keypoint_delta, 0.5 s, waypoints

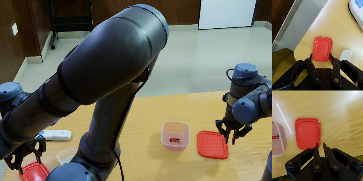R 368 718 820, 0 100 0, 98 0 -17, 20. L -369 716 683, 0 100 0, 69 0 72, 61. Camera 775, 0 51 86, 100 0 0

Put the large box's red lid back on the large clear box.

R500500500504500499496500501 L493499462507501495487500505
